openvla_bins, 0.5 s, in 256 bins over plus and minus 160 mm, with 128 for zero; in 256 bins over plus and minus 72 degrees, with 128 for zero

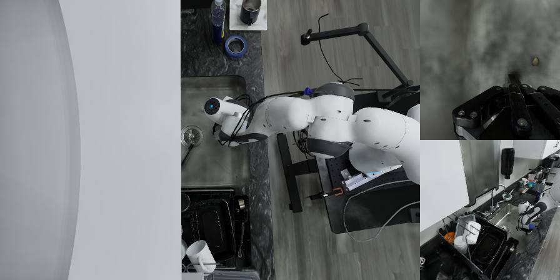R 111 -84 1369, 30 14 94, -94 22 27, 0. Camera 1205, -1 -18 -98

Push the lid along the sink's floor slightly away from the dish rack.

126 110 131 128 128 128 1
